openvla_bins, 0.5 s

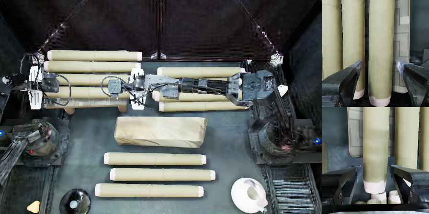R -118 -56 953, -39 9 92, -1 -100 9, 48. L -402 -64 917, 38 4 92, 4 100 -6, 55. Camera 959, 2 -44 -90

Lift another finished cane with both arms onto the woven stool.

183 118 98 129 116 130 186 185 114 101 128 129 128 213
